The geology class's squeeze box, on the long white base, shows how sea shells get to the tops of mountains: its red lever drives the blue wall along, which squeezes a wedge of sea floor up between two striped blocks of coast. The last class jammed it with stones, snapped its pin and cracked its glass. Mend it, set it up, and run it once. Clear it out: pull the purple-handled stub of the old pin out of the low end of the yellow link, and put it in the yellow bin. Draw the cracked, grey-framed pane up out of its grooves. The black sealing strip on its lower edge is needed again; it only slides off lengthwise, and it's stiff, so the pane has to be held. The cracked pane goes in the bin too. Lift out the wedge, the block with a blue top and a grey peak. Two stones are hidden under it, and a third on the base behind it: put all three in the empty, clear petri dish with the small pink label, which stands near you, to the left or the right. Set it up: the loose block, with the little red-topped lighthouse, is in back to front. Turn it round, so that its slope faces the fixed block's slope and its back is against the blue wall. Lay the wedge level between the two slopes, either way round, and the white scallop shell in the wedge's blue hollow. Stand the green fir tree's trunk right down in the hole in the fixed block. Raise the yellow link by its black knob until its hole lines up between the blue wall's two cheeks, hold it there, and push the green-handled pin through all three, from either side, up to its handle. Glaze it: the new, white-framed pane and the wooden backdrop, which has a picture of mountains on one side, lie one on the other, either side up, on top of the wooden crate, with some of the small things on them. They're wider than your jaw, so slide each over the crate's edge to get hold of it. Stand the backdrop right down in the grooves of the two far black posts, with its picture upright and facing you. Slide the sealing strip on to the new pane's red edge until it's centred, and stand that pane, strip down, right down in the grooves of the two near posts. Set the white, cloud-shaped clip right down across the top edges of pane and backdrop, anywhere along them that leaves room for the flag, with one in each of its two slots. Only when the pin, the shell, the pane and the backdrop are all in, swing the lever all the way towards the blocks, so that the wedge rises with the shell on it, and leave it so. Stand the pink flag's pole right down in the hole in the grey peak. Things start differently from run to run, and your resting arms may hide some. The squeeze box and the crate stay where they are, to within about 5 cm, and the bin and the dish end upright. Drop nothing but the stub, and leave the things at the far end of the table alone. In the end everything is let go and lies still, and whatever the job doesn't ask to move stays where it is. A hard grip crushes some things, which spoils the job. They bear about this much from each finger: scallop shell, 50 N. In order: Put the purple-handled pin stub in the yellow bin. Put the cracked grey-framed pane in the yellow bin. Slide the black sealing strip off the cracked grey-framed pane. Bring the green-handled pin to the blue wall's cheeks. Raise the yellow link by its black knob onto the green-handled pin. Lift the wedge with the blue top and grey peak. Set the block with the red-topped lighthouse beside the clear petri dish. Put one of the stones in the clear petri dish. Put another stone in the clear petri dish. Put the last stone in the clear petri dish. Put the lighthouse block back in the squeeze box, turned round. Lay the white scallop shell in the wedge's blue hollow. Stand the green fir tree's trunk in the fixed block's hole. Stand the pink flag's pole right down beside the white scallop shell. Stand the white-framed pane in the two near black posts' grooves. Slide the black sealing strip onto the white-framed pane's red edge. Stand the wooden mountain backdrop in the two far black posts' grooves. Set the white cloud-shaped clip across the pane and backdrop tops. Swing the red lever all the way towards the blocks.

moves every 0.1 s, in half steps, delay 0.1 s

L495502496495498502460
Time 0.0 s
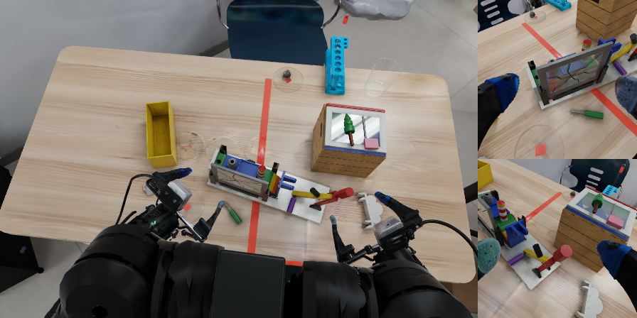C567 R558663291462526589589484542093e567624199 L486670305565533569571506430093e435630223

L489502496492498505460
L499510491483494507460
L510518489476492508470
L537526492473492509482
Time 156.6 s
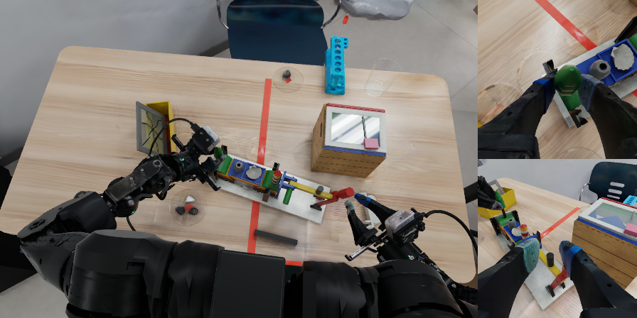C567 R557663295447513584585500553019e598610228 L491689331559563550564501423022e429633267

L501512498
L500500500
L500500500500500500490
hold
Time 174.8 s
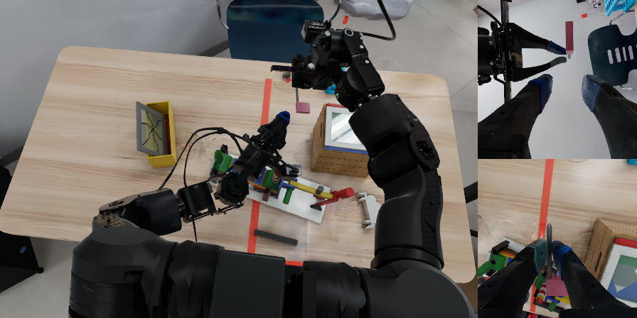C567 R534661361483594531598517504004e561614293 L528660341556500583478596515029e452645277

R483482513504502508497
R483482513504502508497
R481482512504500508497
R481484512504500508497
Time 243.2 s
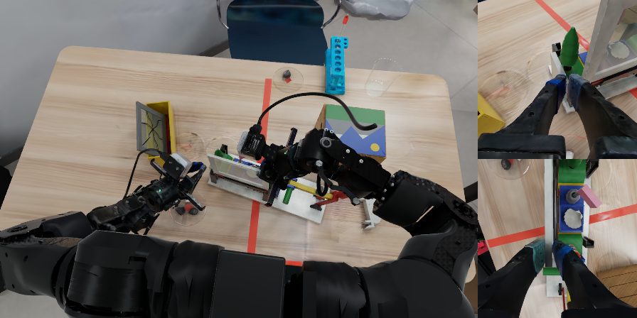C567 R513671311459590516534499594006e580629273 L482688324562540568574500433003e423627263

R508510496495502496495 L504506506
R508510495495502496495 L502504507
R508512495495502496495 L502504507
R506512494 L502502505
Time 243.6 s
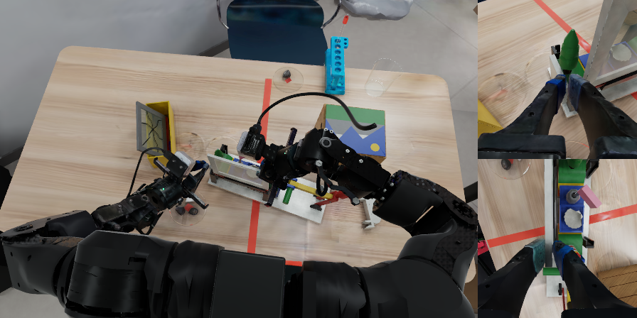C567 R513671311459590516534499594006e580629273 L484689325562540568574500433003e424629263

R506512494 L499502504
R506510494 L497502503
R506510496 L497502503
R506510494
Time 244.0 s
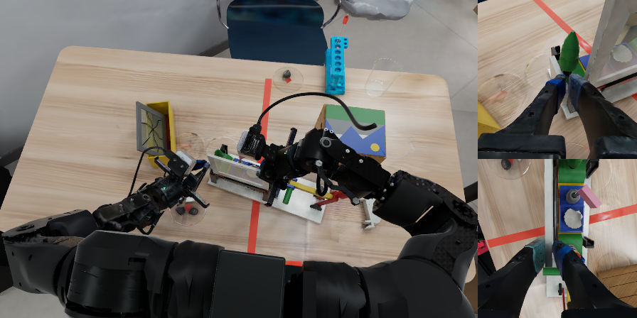C567 R513671311459590516534499594006e580629273 L484689325562540568574500433003e425629264

R508512495495502496495
R508512495
R508510495
R506504496
R503498499499502497495
R504484499
R504468501500500500495
R499448502503498503495
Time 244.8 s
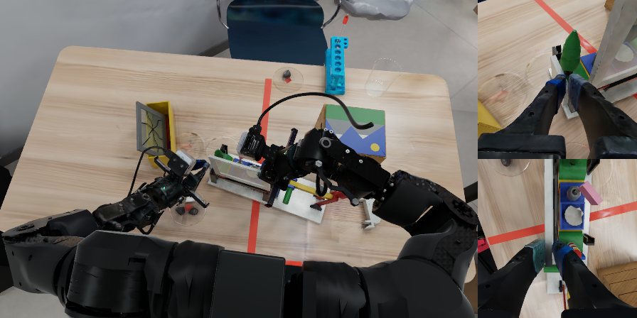C567 R513670310461591515534499594006e580628274 L484689325561540568574500433003e425629264

R498434506509500505495
R504440506516498510495
R512454502522492515495e539476476
R522472499526488516495e547476458 L490494498500500500527
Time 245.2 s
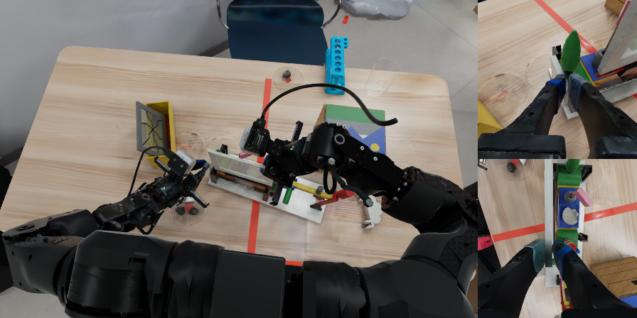C567 R514660309457588519532495595006e583625273 L484689325561540568574500433003e424629264

R526482499529482513495 L478488496500500500527
R529490496528480512495 L465478490504502501515
R529486498529480515495 L458470487506504500500
R531482503531480515495 L475474482513512500500
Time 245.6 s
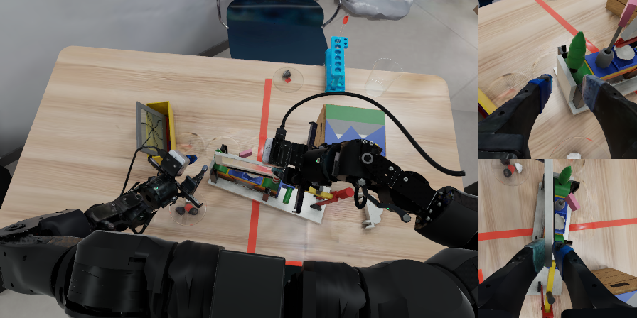C567 R520657309445578530521478595006e592621262 L479686324562539568573502432029e422626263

R532482501529480513495 L489478483518516502500
R533484502528482512495 L506482483523520500500
R532484505527482514495 L512484485527522501500
R533488508529484515495 L516484485527524501500
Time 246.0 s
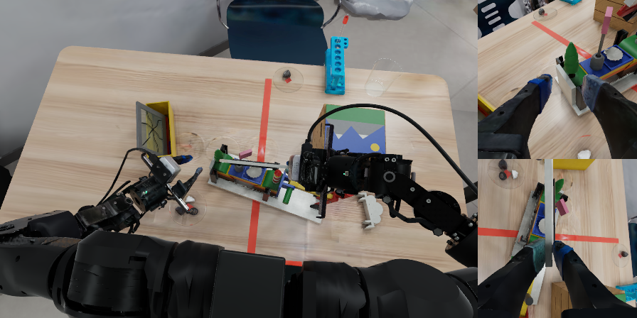C567 R526655308432565535509460591006e598615252 L479681322570529565564514424030e421623262

R531492507529484515495 L520482486528524499500
R526498503528484517495 L517482487530522500500
R524500504527484518495 L517480489529522502500
R523504502525484518495 L519480488529524502500
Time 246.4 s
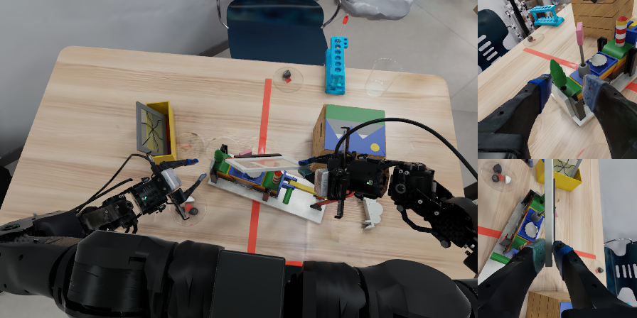C567 R531654308421549536502442582006e599612246 L482677318581518556549531418030e422625263

R523506500525484518495 L519478490530524500500
R517512493524482517495 L519480488530522500500
R514514490524482515495 L517480489530522500500
R498514476525482513495 L519480488528524499500
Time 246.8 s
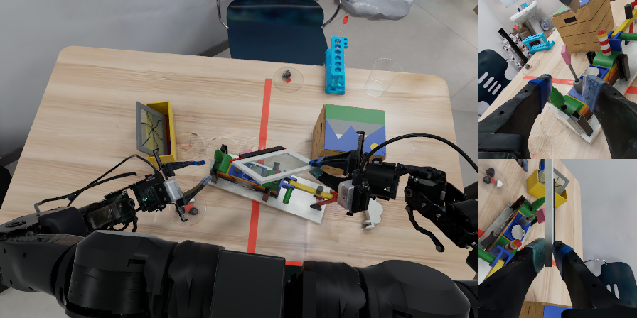C567 R536655308412533534499427568006e599613246 L487673315590508543534549420030e423626265

R488518462524482511495 L519480490530524500500
R481518459516486508495 L519478488530524500500
R482516468509492503495 L517478487530522500500
R487508483504496501495 L517480487530522500500
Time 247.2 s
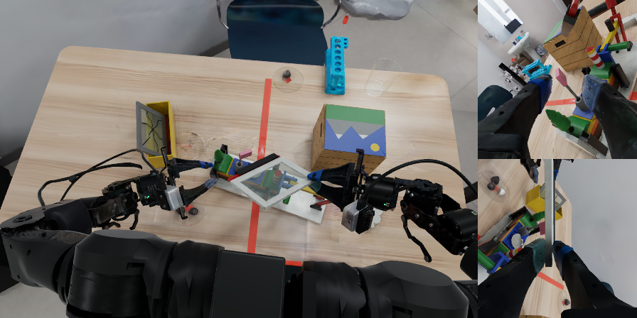C567 R535658302407524528496417556006e598615246 L491670311596501527520565427030e424627267

R492500493 L517482489525522501500
R496498499 L511486493517514500500
R496498499 L508488495515510499500e504508499
R496498499 L510490491515512499500
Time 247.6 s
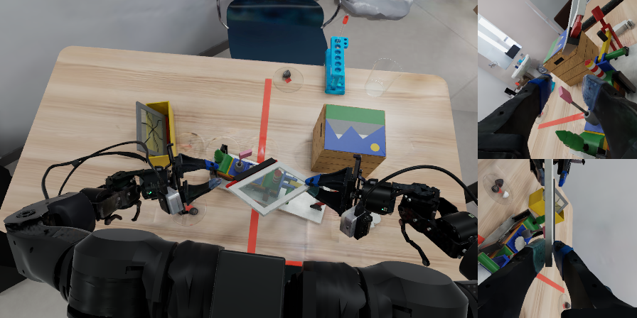C567 R534659300407524527495417555006e598616245 L493667309599499514510577436030e425628269

R496498501 L510488495513512498500
L506492494511510500500
L505488498511508498500
L506490494511510498500
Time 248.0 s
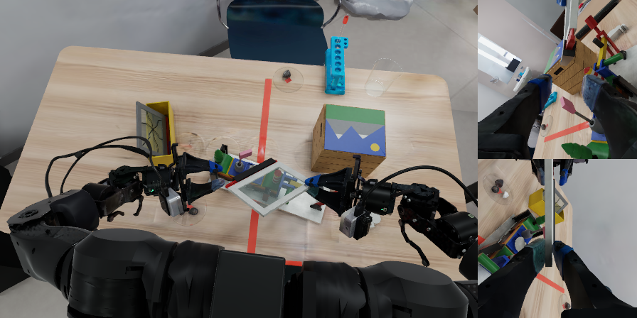C567 R534659300407523527495417555006e598616245 L495665308600498506506581442030e426629270

L505492498507506498500
L502496501
hold
hold
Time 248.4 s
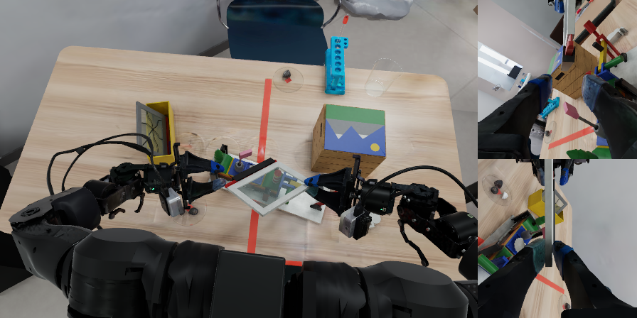C567 R533659300407523527496417555006e598616245 L496665307600497503504584445030e427629270

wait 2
L508498501
L515500501
L529502502
L537500503
L532498501
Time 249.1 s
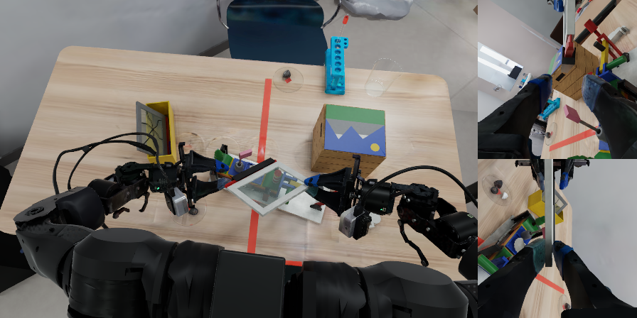C567 R533659300407523527496417555006e598616245 L499665308600497503504584446030e428630271

L523500500
L522502499
L522500497496500499500
L520500499
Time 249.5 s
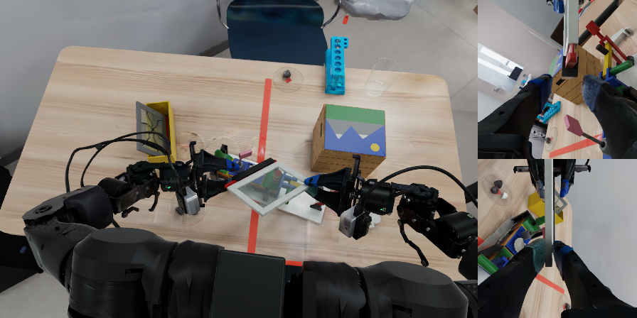C567 R533659300407523527496417555006e598616245 L504665308600496503505584446030e430632272

L517500500
L515500499
L515500499
L513500498
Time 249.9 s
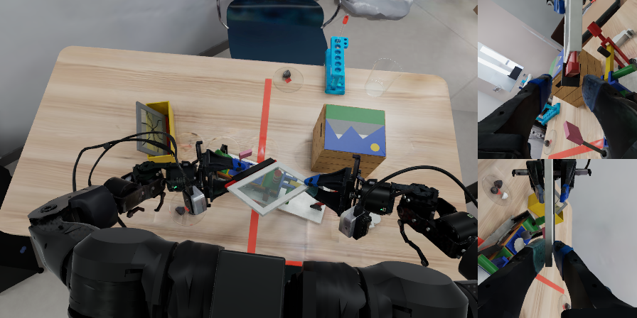C567 R533659300407523527496417555006e598616245 L507665309600496504505584445030e431633273

L510500497498502499470
L503500497500502500470
L501500498500502500485
L502500501500500500489
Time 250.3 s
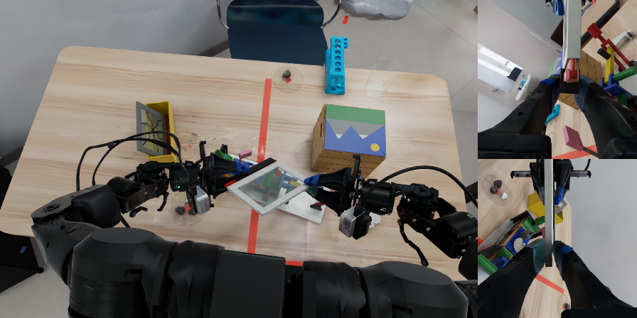C567 R533659300407523527496417555006e598616245 L509665308600496503505584445012e431633273

L503500499498500499489
L501500498498500499489
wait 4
R502500501 L498498499
R503500503 L494498498
R506500506 L492496497
R508500507 L491494497
R507502509 L492494497
R510504508 L491496497
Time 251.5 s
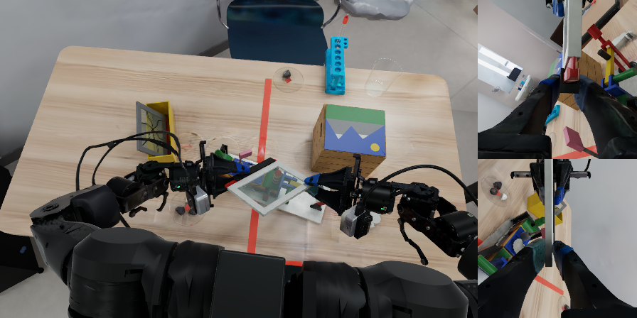C567 R533659300406522526496417555006e598616246 L509665308600496503505583445012e431633273

R510502508 L492496497
R508502507 L494496498
R508502507 L494496498
R506502506 L496498501
